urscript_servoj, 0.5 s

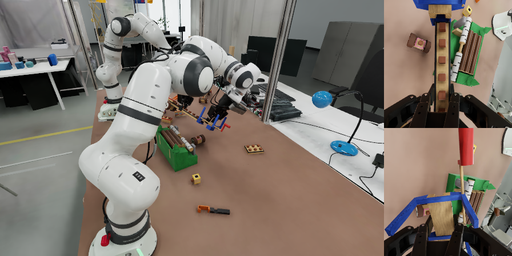R joints 33 37 -5 -78 26 87 98, 465 -137 192, -58 14 -80, -80 -29 52, 44. L joints -25 20 -18 -107 -29 117 35, 371 49 200, -42 -35 -84, -75 -38 54, 32. Camera 53 -936 716, 30 79 -53, 93 -36 0
servoj([0.5680, 0.6413, -0.0858, -1.3618, 0.4574, 1.5152, 1.7190]) # right
rq_move(126) # right
servoj([-0.4403, 0.3536, -0.3126, -1.8727, -0.5050, 2.0439, 0.6082]) # left
rq_move(162) # left

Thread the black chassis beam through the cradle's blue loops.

servoj([0.5686, 0.6399, -0.0868, -1.3635, 0.4582, 1.5156, 1.7184]) # right
rq_move(242) # right
servoj([-0.4528, 0.3936, -0.3121, -1.8175, -0.4885, 2.0376, 0.5823]) # left
rq_move(254) # left
